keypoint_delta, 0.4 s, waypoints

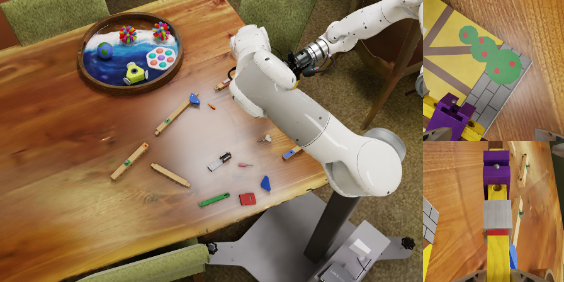R 218 1102 918, -85 31 -43, -36 -93 5, 12. L 186 1061 812, 29 95 13, 15 9 -98, 46. Camera 1204, 0 86 51, 100 0 0

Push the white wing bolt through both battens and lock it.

R500500500496489501504511500 L514505489452511492513499495
